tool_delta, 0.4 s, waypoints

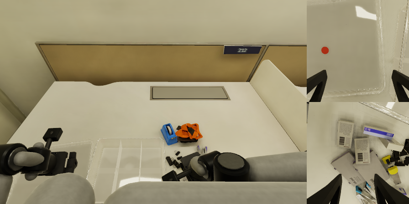R 133 552 179, 0 100 0, -35 0 94, 44. L -322 535 224, -3 94 35, 100 1 7, 89. Base. Camera 653, 0 70 71, 100 0 0

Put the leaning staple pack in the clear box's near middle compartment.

R496512536499499492501 L500500500
